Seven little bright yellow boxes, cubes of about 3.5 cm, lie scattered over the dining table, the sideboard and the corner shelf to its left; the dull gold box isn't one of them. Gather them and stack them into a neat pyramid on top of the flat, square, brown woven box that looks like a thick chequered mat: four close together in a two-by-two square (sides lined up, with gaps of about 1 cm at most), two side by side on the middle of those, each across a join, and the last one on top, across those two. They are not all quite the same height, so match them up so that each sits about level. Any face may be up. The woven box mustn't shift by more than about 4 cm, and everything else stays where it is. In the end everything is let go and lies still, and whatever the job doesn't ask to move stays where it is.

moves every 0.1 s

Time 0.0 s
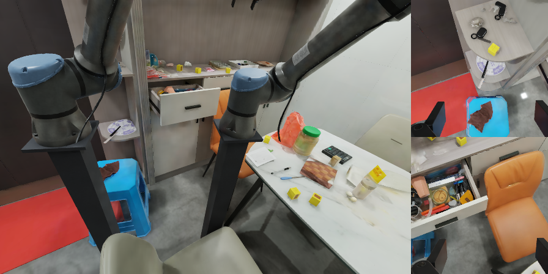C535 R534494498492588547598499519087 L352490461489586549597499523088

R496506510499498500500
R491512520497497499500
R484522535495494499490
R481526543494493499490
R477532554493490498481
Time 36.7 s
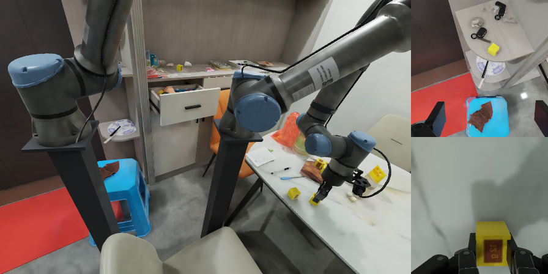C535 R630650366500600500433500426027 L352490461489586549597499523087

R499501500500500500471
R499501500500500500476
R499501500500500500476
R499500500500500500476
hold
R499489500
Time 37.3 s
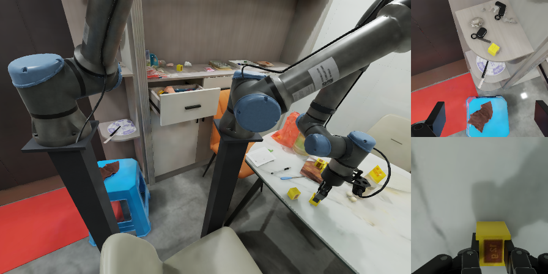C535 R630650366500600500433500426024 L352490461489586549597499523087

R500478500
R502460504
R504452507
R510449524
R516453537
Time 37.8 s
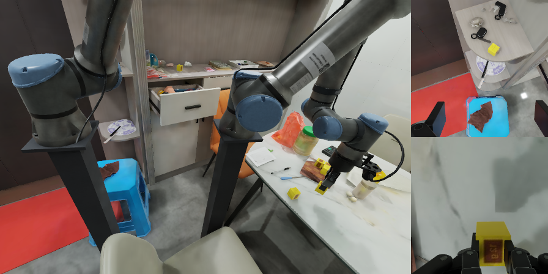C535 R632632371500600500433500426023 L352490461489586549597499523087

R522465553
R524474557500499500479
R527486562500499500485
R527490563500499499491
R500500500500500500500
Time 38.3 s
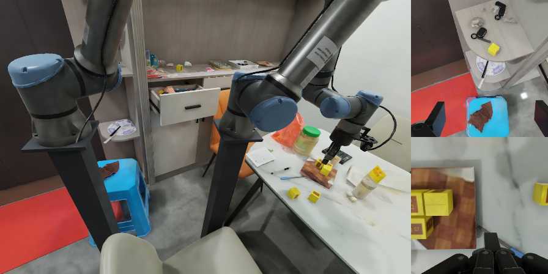C535 R642623396500600500434500425001 L352490461489586549597499523087

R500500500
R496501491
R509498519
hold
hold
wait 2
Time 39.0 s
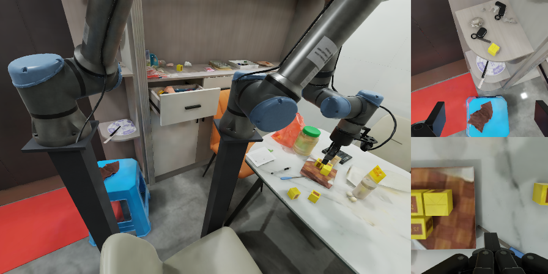C535 R642623395500600500434500425001 L352490461489586549597499523087

R499500498500495500514
R498500496500490500510
R497501492500482500529
R496501490500478499516
R495501488500472499540
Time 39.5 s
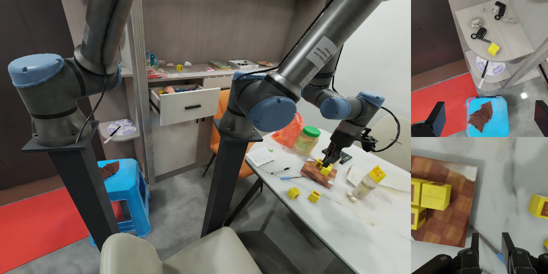C535 R641623392500600500452500412027 L352490461489586549597499523087

R494501488500470500529
R495501487500468500530
R495501486500469500518
R494501486500469500506
R494501486500469500500
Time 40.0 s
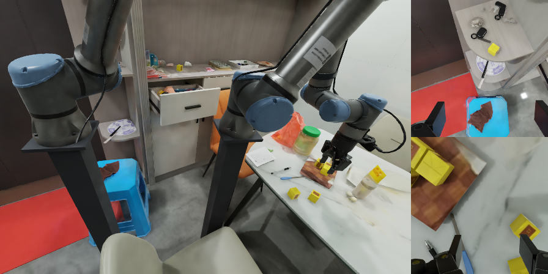C535 R638624386500600500500500400060 L352490461489586549597499523087

R494502487500468500500
R495502487500468500500
R494503487500468500500
R494503487500469500500
R494504487500469500500
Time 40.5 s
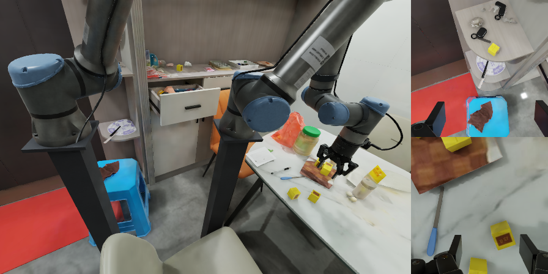C535 R636625380500600500548500412060 L352490461489586549597499523087

R495504487500469500500
R493509483500475500500
R491514479500482500500
R492521482500492500500
R494524487
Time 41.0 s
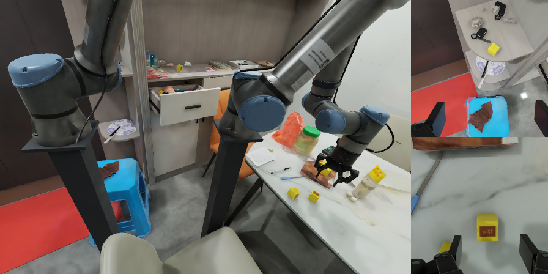C535 R633631373500600500572500431060 L352490461489586549597499523087

R497517495
R499508498
hold
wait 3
R498508498
R495516495
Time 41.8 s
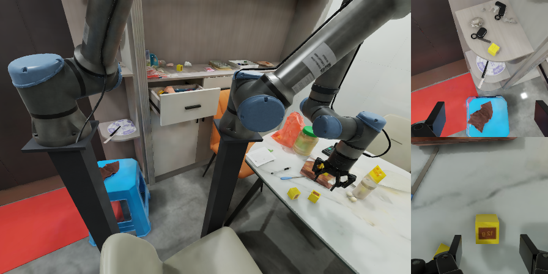C535 R632635371501600500572500431060 L352490461489586549597499523087

R493529494
R494535495
R497535497
R499529499
R500518500500500500486
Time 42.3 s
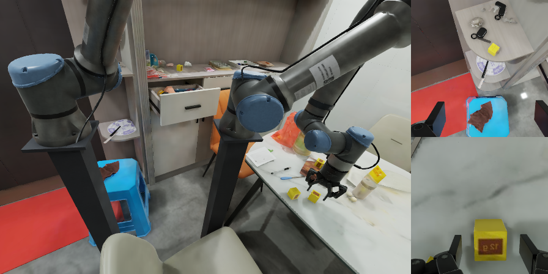C535 R631649370500600500572500431060 L352490461489586549597499523087

R499512500500500500486
R500505500500500500460
R500503500500500500460
R500501500500500500460
R499500500500500500471
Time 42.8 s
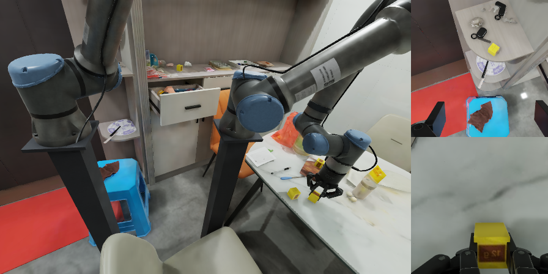C535 R631651370501600500572500431027 L352490461489586549597499523087

R499500500500500500473
R499500500500500500473
R500490500500500501473
R500479500
R502461502
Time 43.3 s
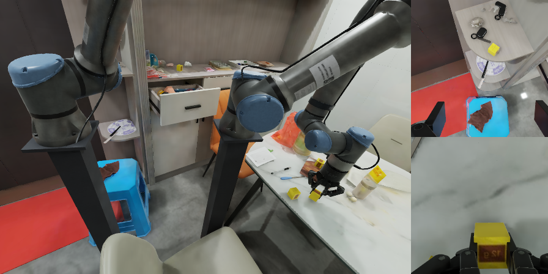C535 R630647370499600500572501431027 L352490461489586549597499523087

R502453505
R509448519
R514450532500499499490
R521462547
R523472553500498499490
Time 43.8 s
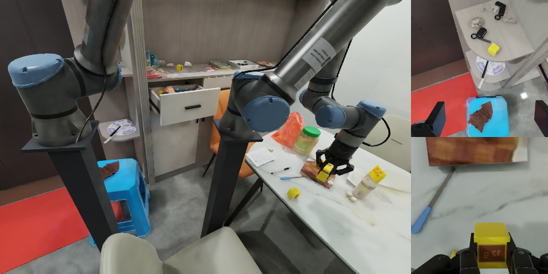C535 R636627382500600500573500432027 L352490461489586549597499523087

R526486558
R527490560500498499490
R524501554
R520508548
R512517529
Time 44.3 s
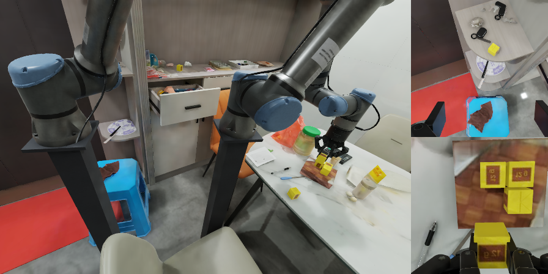C535 R646626407501600500574500433027 L352490461489586549597499523087

R508520517
R503515504
R502506502
hold
hold
R502508502
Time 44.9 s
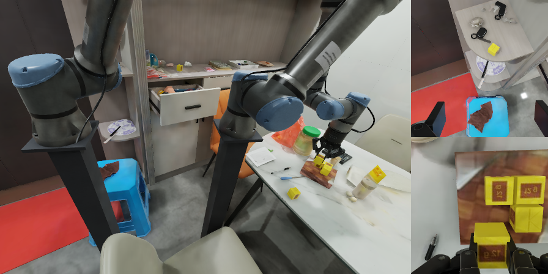C535 R648630409501600500574500433027 L352490461489586549597499523087

R505516504
R506524506
R506524506
R504521505
R503517503
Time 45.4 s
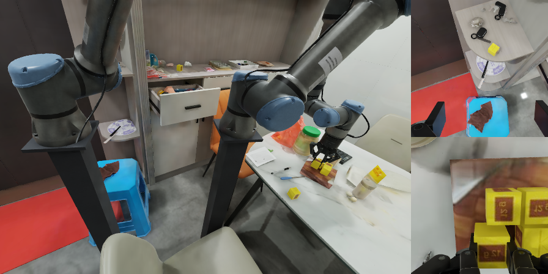C535 R650640412501600500574500433027 L352490461489586549597499523087

R501511501
R500507500
R500503500501500500514
R501502500501500500509
R501501500500500500509
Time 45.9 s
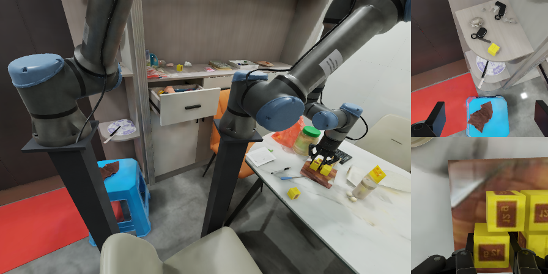C535 R650642412501600501574500433035 L352490461489586549597499523087

hold
hold
hold
hold
R500489500
R500479500
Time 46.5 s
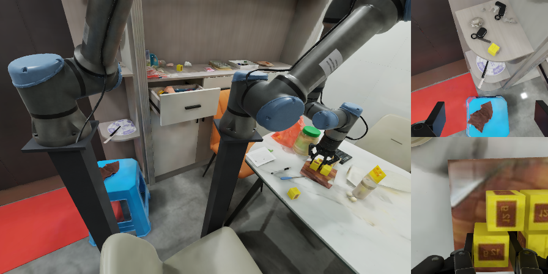C535 R650641412500600500574500433036 L352490461489586549597499523087

R500476500
R500482500
R492491506500500500464
R485495513500500500464
R480501518500500500466
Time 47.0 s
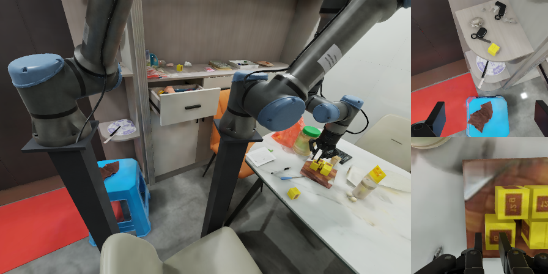C535 R647635413500600500574500433019 L352490461489586549597499523087

R481504518501500499482
R488513510
R494522504
R502524498
R504520497
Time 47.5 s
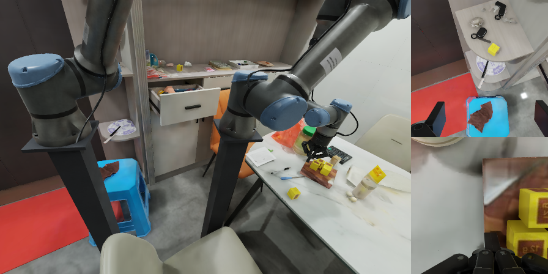C535 R643642418501600501574500433001 L352490461489586549597499523087

R507511494
R508504493
R508500493
R506500494
R505500496
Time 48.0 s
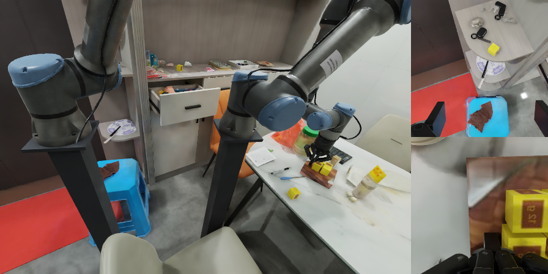C535 R646644415501600501574500433001 L352490461489586549597499523087

R503500498
hold
hold
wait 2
R499487500
R498474501
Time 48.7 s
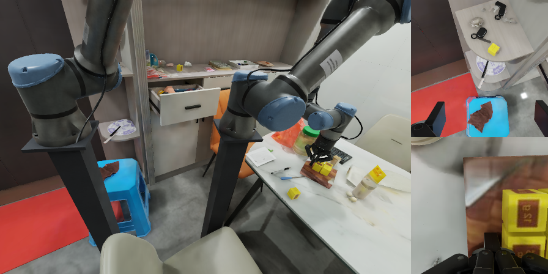C535 R646642414501600501574500433001 L352490461489586549597499523087

R497453503500498500500
R496444505
R488433513500493499514
R481431519501489499511
R469436531501485499519
